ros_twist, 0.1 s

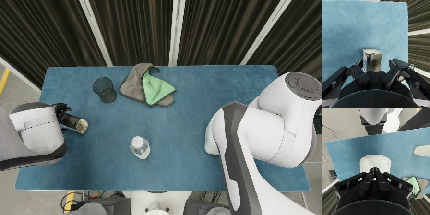R 304 -272 234, -1 1 -100, 13 99 0, 1. L 388 392 90, 45 -12 -89, 85 -24 46, 85. Camera 124 -21 869, 39 1 -92, 3 -100 0

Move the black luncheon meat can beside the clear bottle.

right_twist: {linear: {x: 0.000, y: 0.000, z: 0.000}, angular: {x: 0.00, y: 0.00, z: 0.00}}
right_gripper: {position: 0.000}
left_twist: {linear: {x: 0.000, y: 0.000, z: 0.000}, angular: {x: 0.00, y: 0.00, z: 0.00}}
left_gripper: {position: 0.085}
